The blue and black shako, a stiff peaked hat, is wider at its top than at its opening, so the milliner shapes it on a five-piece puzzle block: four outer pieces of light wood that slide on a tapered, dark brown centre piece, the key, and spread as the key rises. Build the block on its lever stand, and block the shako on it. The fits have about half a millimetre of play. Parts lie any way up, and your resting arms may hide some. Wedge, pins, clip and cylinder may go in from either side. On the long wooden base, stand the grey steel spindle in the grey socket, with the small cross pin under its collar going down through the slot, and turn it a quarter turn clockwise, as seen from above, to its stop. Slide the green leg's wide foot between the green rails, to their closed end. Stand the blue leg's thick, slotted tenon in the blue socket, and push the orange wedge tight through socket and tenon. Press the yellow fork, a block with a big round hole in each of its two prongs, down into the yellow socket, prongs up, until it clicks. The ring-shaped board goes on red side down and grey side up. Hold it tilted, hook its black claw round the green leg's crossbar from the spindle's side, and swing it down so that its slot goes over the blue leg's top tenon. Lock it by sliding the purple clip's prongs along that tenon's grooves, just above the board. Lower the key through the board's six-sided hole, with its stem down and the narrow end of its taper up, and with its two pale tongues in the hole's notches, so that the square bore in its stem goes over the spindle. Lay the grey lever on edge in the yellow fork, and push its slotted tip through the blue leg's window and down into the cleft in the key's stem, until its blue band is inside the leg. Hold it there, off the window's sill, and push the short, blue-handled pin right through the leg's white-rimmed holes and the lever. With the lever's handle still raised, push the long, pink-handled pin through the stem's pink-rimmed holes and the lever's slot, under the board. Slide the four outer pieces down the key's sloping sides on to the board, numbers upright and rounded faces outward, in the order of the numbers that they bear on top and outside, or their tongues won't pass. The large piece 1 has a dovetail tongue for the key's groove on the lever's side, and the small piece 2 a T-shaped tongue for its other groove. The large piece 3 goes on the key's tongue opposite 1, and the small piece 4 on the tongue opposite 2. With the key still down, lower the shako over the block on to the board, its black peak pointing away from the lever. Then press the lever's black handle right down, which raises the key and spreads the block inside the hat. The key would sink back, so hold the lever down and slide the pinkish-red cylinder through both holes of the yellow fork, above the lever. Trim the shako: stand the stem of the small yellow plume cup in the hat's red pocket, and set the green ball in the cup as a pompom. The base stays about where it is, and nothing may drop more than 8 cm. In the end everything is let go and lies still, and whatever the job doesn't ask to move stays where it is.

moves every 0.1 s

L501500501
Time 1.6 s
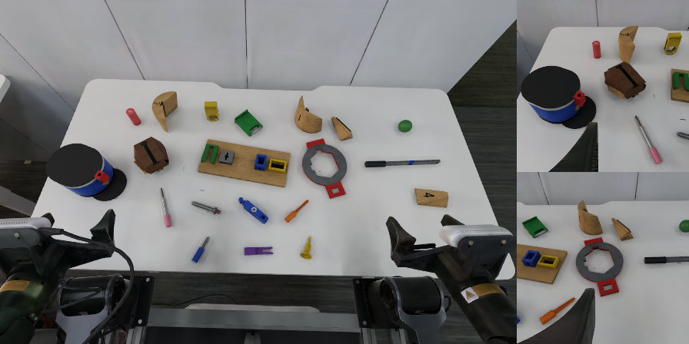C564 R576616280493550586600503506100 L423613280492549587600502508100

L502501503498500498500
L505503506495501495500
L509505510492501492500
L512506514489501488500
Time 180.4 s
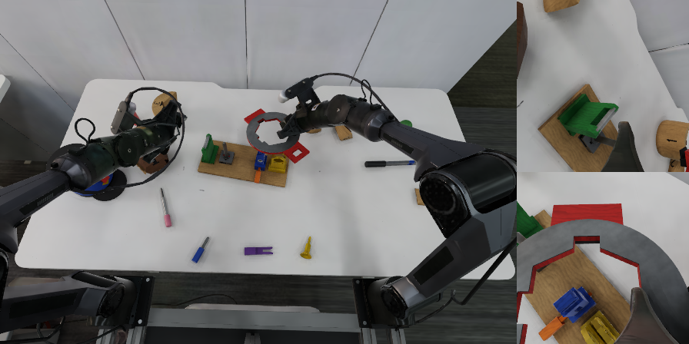C564 R521647358457579544575503566033 L451635346521566572552430549056

R468489500499485501490 L498491502
R466490498499484501490 L499492502
R463491499499482501490 L499495501
R472492499500486501490
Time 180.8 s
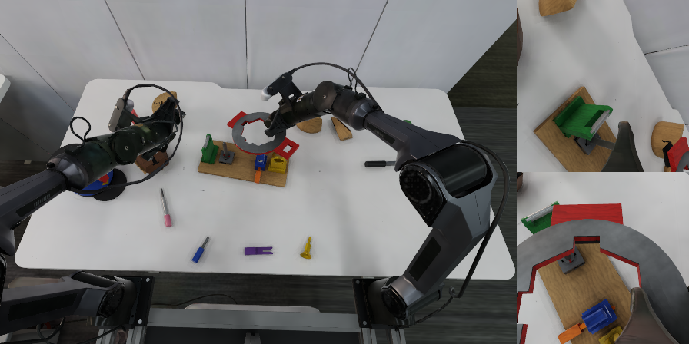C564 R510646358450580534561505579033 L450633347521565573551429548056

R471494499500484501490
R468496500500482500490
R464501502501479499490
R463506500501478499490
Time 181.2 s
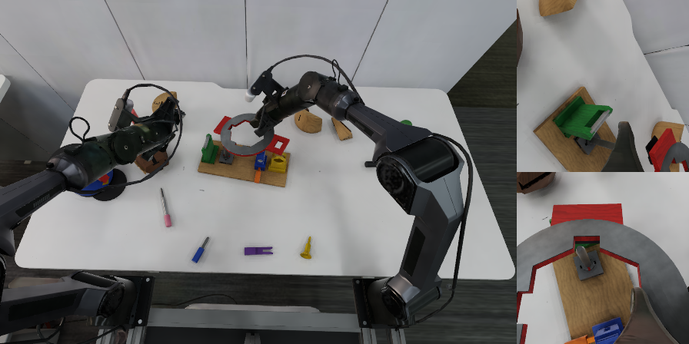C564 R499647359445581522543504590033 L450633347521565573551429548056

R469513502501479498490
R476515503501482497490
R485511503501488498490
R491508503501492498490
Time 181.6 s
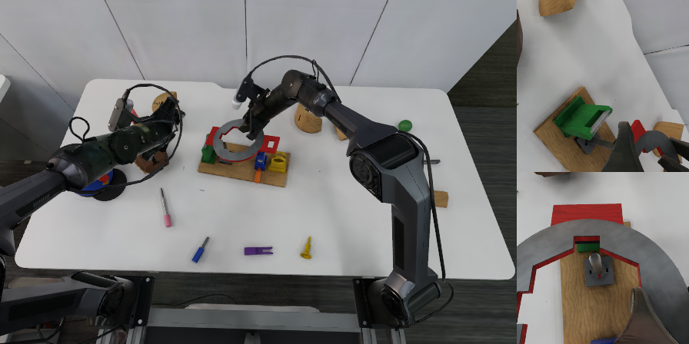C564 R492654360444582512526503597033 L450633347521565573551429548056

R494506504501494498490
R495505505501495498490
R496505504501496498490
R497503503501496499490
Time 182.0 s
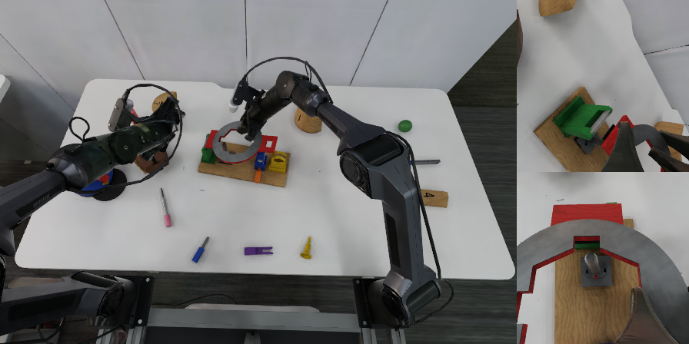C564 R490659362446584509521502598033 L450633347521565573551429548056

R498501502501497499490
R498500502
R498500503
R498500503501499500490
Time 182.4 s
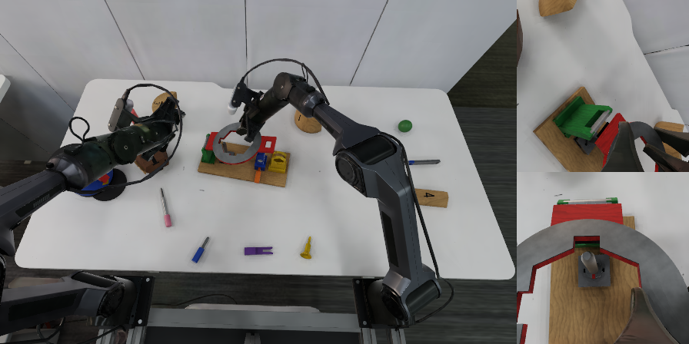C564 R489661362447584509519502598033 L450633347521565573551429548056

R498497502
R499495501
R500493500
R500492500
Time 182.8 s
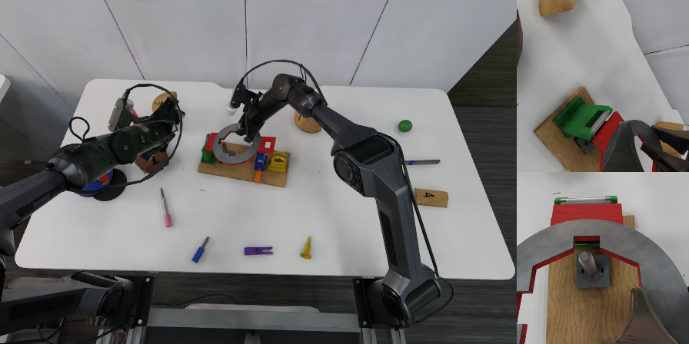C564 R489662363447584508519502598033 L450633347521565573551429548056

R500492500
R500493500
R500493500
R500493501
R500494501
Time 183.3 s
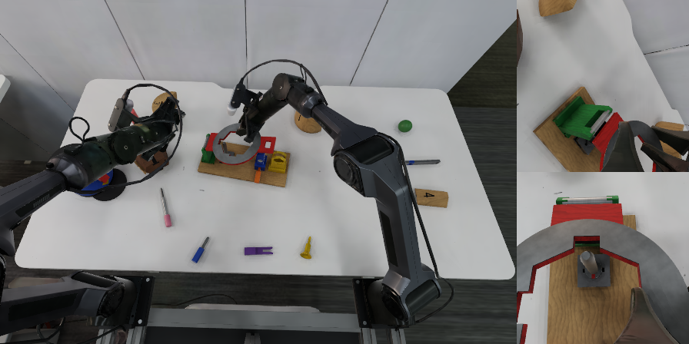C564 R489662362447584508518502598033 L450633347521565573551429548056

R500494501
R500496501
hold
hold
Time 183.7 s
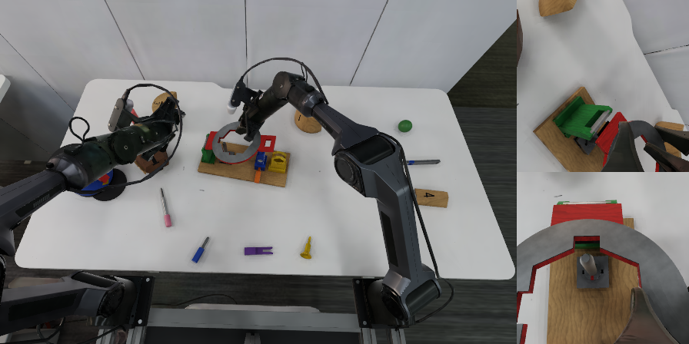C564 R489660363447584509518501598033 L450633347521565573551429548056

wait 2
R499500500
hold
R498500500
R497501500501500500490
R497501499
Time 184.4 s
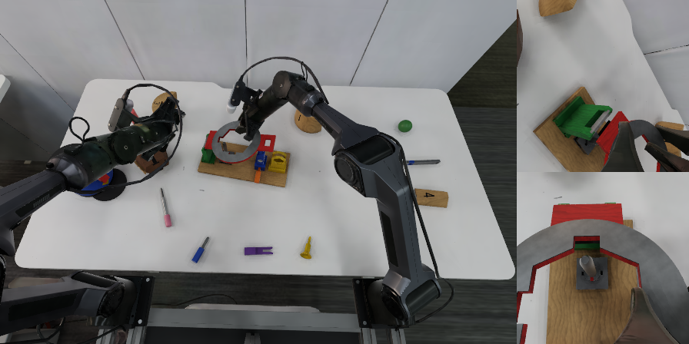C564 R489660363446584509518501598033 L450633347521565573551429548056

R496501499
R497502500
R498502501
R499502501
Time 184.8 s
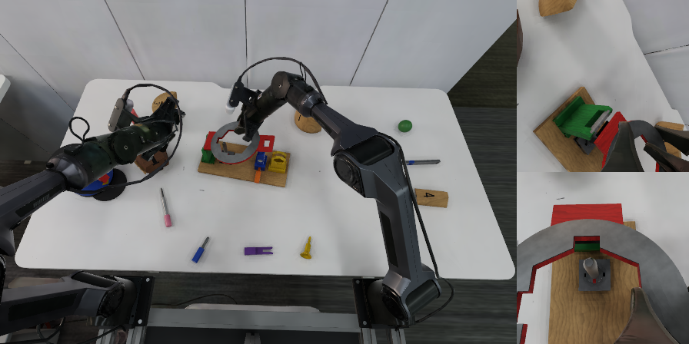C564 R488660362447584509517501598033 L450633347521565573551429548056

R499502501
R499502502
R499501502
R500501501
R500501501
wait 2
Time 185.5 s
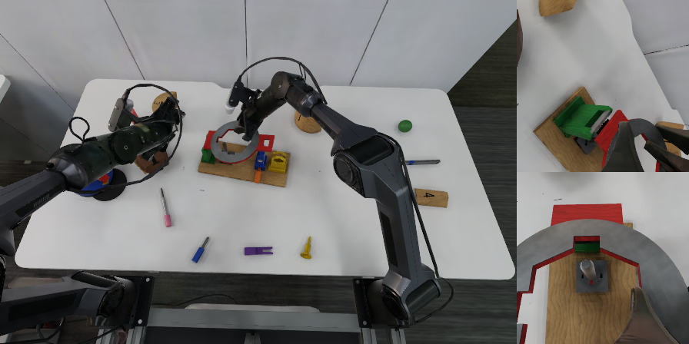C564 R488660363446584510518500598033 L450633347521565573551429548056

hold
R500502499
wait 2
R500502499
R500503499
R499503499
R498502500
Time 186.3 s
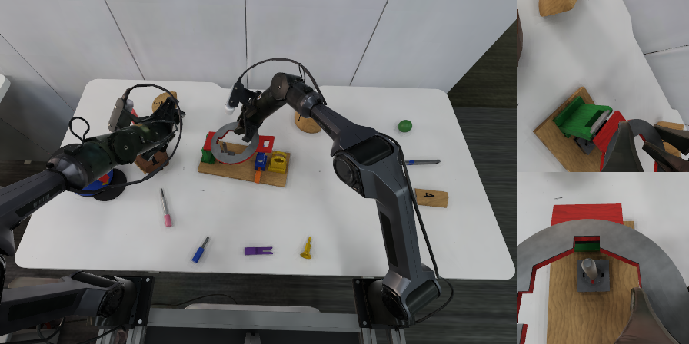C564 R488661363447584510518500598033 L450633347521565573551429548056

R498501500
R498501500
R498502501
R498502501
R498502502
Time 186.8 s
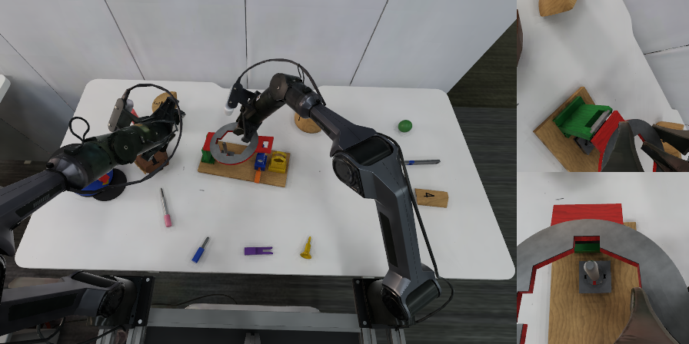C564 R487661362447584509518500598033 L450633347521565573551429548056

R498501502
R497501502
R497501502
R497501502
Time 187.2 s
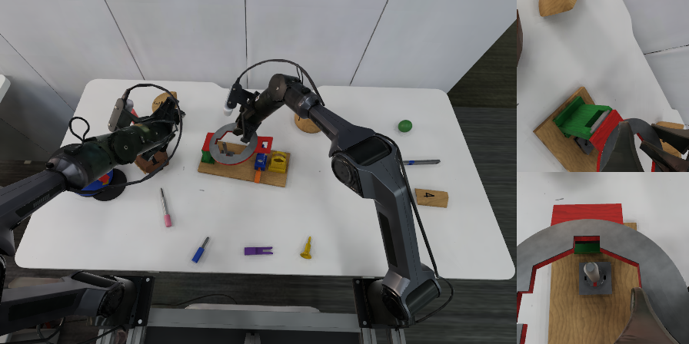C564 R487661362447584509518500598033 L450633347521565573551429548056

R497501502
R497500502
R498500502
R498501502
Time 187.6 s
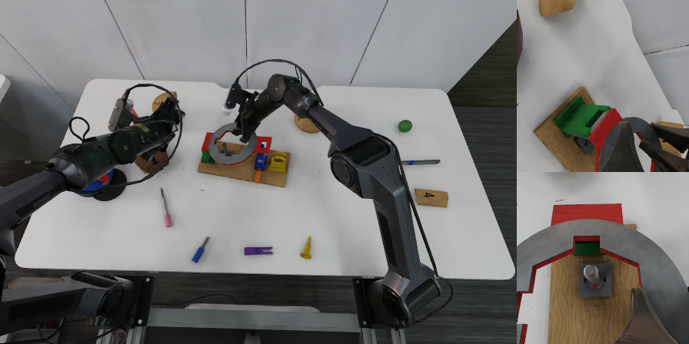C564 R486661362447584510518500598033 L450633347521565573551429548056

R498501502
R497501502
R497501501
R498501500
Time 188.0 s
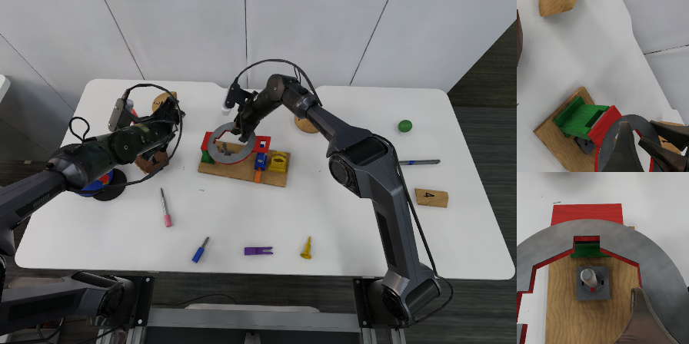C564 R485662363447584510518500598033 L450633347521565573551429548056

R498501500
hold
R498501500
R499501499
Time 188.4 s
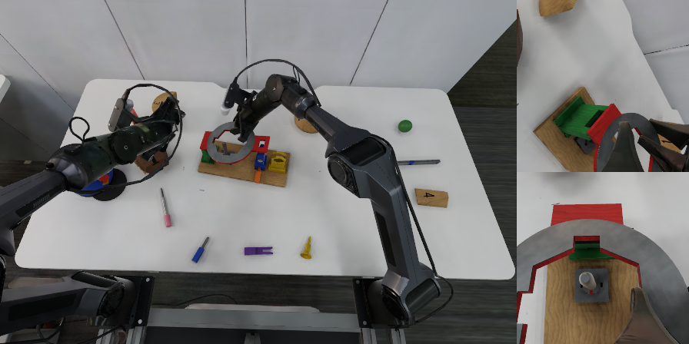C564 R485662363446584511518499598033 L450633347521565573551429548056

R498501499
R498501499
hold
hold
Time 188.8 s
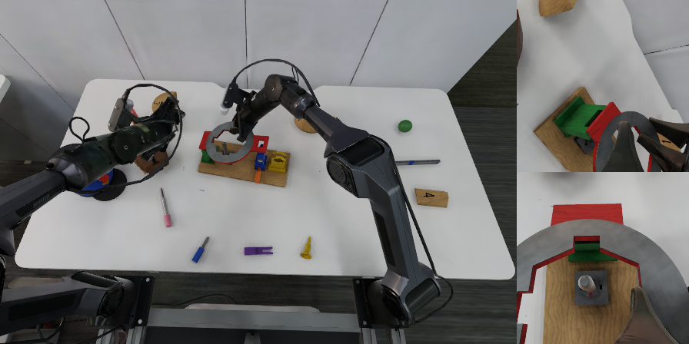C564 R484662364446584511518499598033 L450633347521565573551429548056

R500501498
R500501498
hold
hold
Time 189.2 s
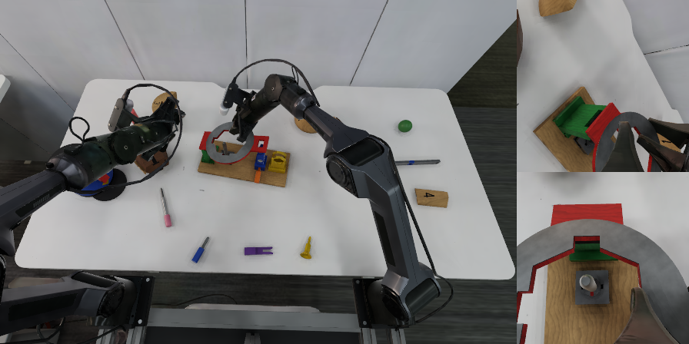C564 R484662363447584510518500598033 L450633347521565573551429548056

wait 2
R502500501500499502490
R504499502501500505490
R504502502501500506490
R504503502502500507490
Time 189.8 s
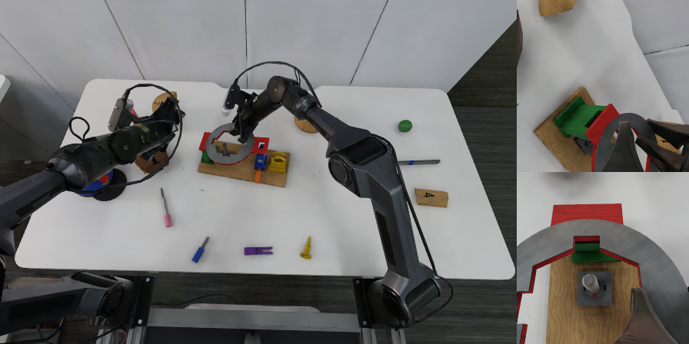C564 R484663363443582509518501598033 L450633347521565573551429548056

R504503503502500506490
R503503503502500506490
R503503503502501506490
R503504503502501507490
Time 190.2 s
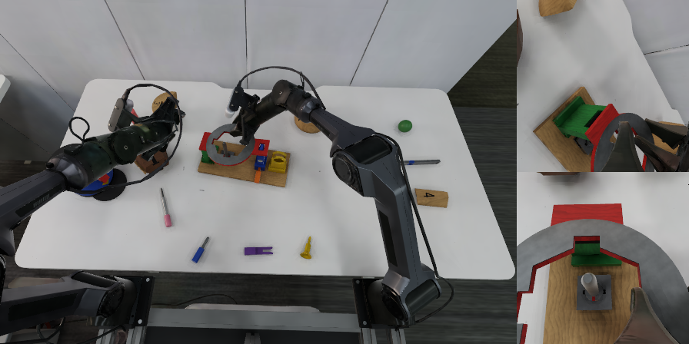C564 R484664363438578510517501598033 L450633347521565573551429548056

R503505503502501507490
R503505502502501508490
R503506502501501507490
R503507502501501505490
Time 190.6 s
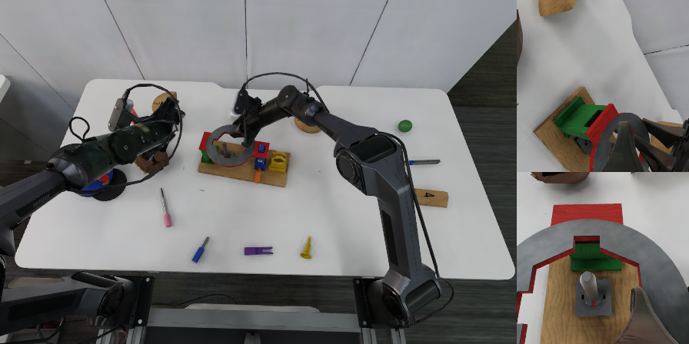C564 R484665363432572512517500599033 L450633347521565573551429548056

R503505502501501503490
R503504502
R503503502
R503503501
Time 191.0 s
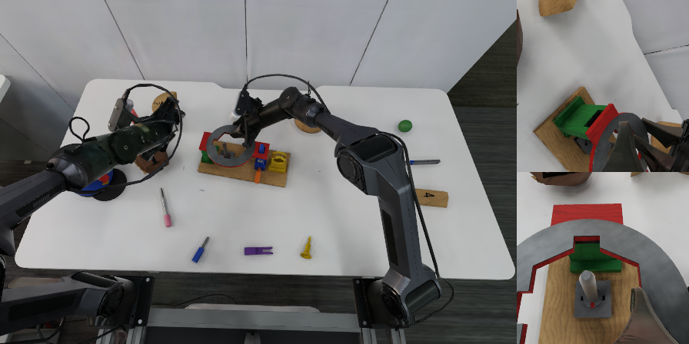C564 R484666363431571512517500599033 L450633347521565573551429548056

R503503502
R503503501
R503503501
R502503501
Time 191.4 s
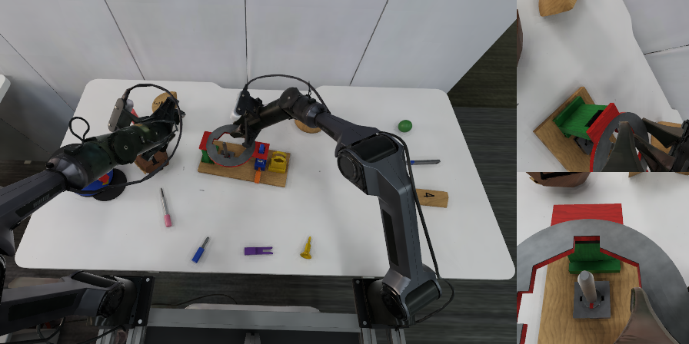C564 R484666363430571513518500598033 L450633347521565573551429548056

R502503501
R502503501
R502503500
R501502500
R501502500
R501502500
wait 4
R500501499499500500515
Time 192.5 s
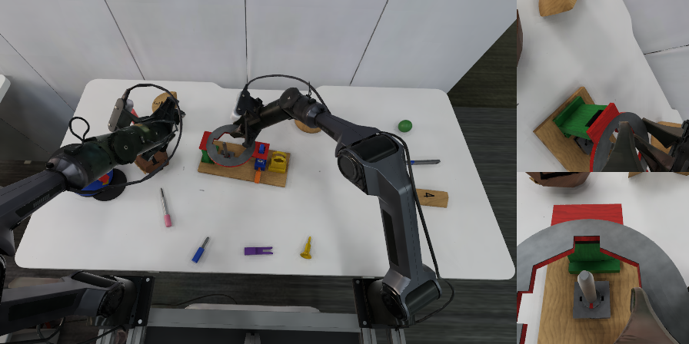C564 R484666363430571513518500598033 L450633347521565573551429548056

R500501499499500500515
R500501499499500500512
hold
R499497501
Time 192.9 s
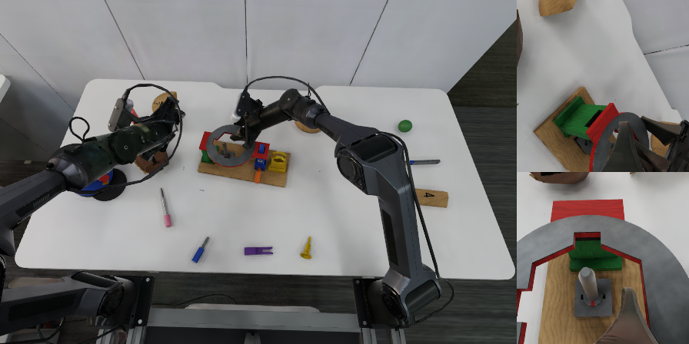C564 R484667363431571512518501598046 L450633347521565573551429548056

R499497501
R499497501
R499497501
R500498501
R500498501
R500498501
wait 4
R507492499
R515485497
R521479494
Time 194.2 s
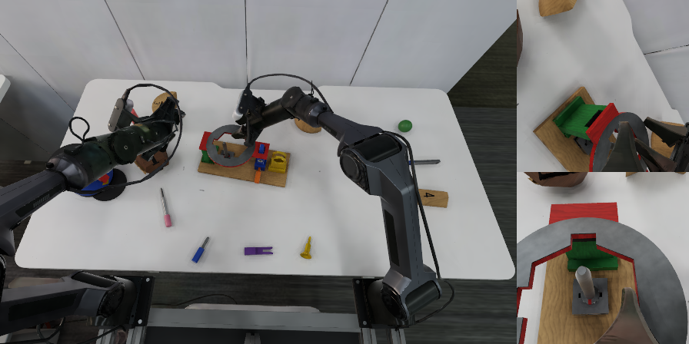C564 R486665364431571513519500598046 L450633347521565573551429548056

R523475491500498499500
R513476478498497497500
R504477466496497494500
R498482465495498494500
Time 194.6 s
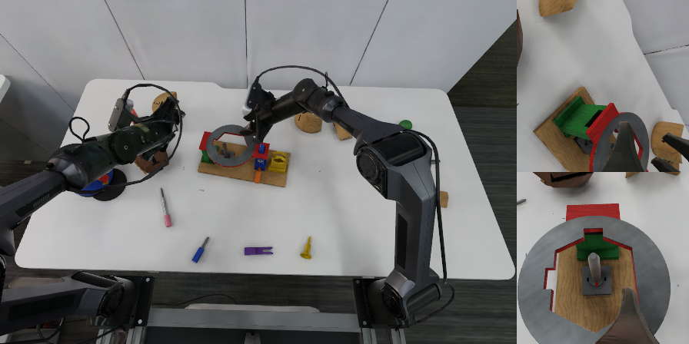C564 R492655359433573513519501598046 L450633347521565573551429548056

R497488458495499491500
R500492454495501489500
R503495454495503487500
R509498455498505486500
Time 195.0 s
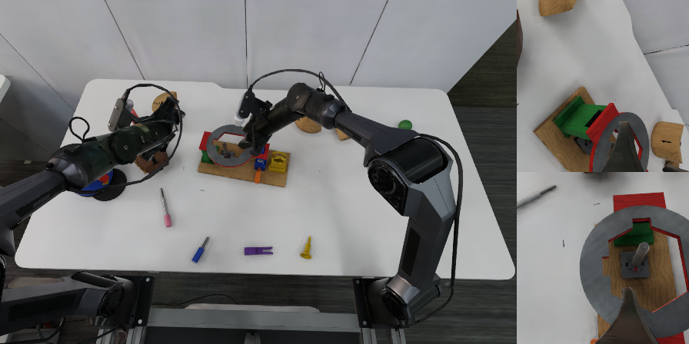C564 R493652345442581508521504598046 L450633347521565573551429548056

R514501458501508484500
R513502468503507487500
R516504472507507488500
R520506472510508488500
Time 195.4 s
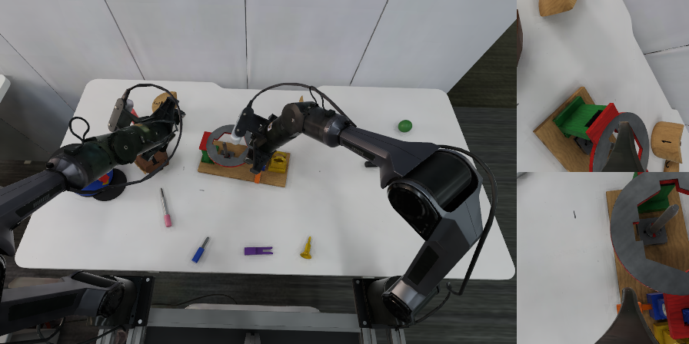C564 R498652334457589515529497596046 L450633347521565573551429548056

R521508470514507491500
R520509471516505493500
R514511470517499498500
R508512468517495502500
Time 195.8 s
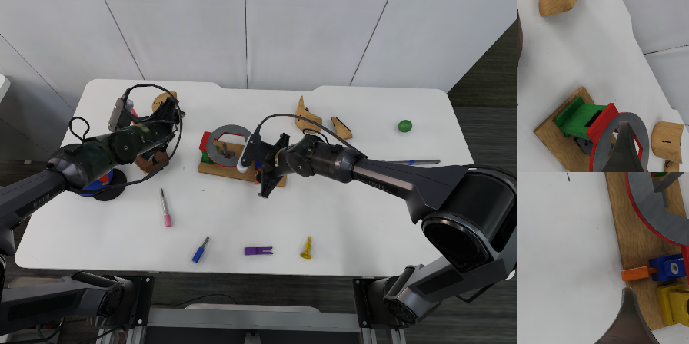C564 R506656323466588532532479592046 L450633347521565573551429548056

R501514464512490506500
R496514460508488509500
R494513461505486509500
R494514460502486509500
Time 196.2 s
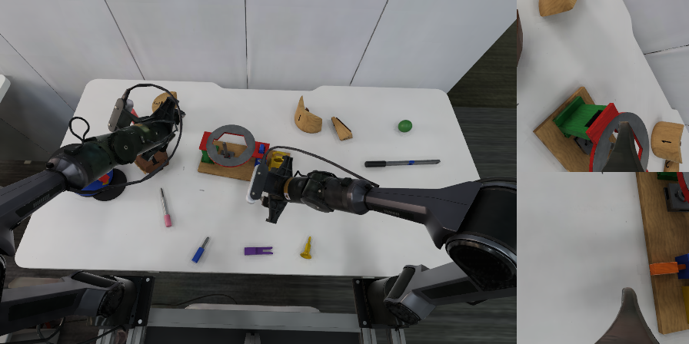C564 R507662312456583535523473594046 L450633347521565573551429548056

R494514459499486509500
R495515456496486509500
R495510466496489507500
R497510464495489506500
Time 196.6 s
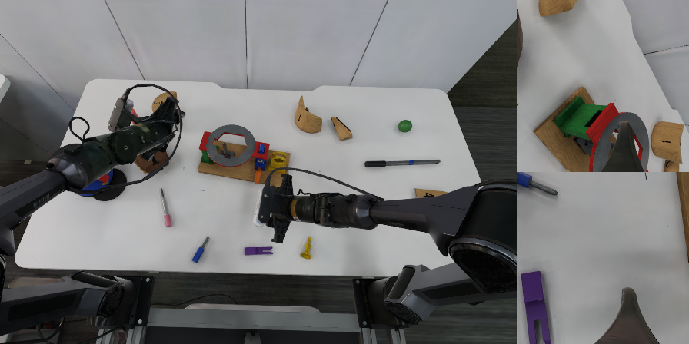C564 R507666301446580526514478596046 L450633347521565573551429548056

R499512461493488506500
R501515456491487507500
R501511467493491505500
R502511470493492504500
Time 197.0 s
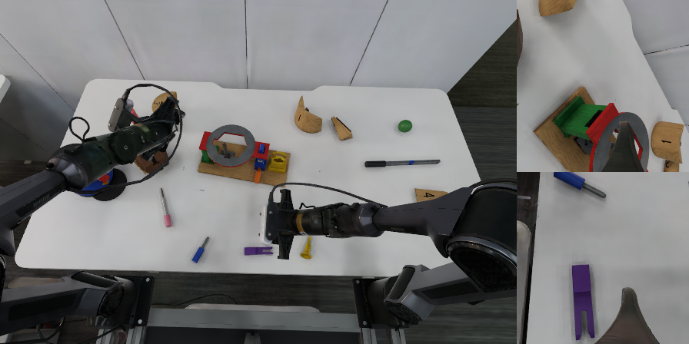C564 R507669290439578514504485599046 L450633347521565573551429548056

R503511472493493504500
R504511471492493504500
R504510473493494504500
R503507481495495502500
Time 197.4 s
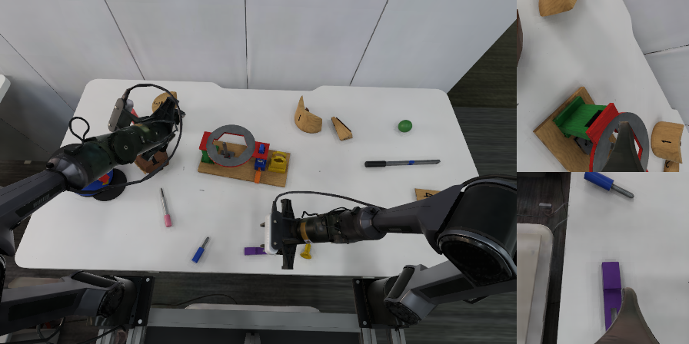C564 R507671283435576506499492600046 L450633347521565573551429548056

R503507484495496502500
R503506485495496502500
R504507484495496503500
R504507484495497503500
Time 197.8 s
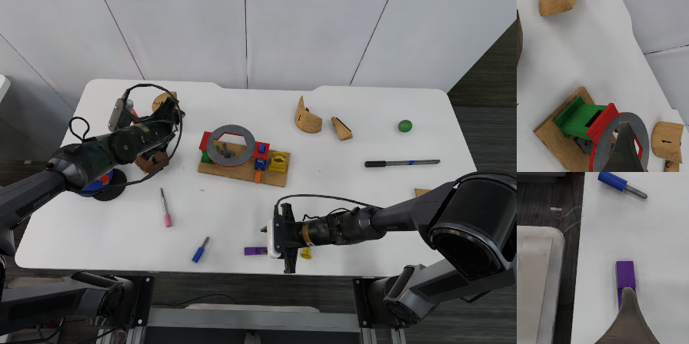C564 R508673280433574501497496600046 L450633347521565573551429548056

R503506485496497503500
R503505487497497502500
R502505491497498502500
R502507494497499502500
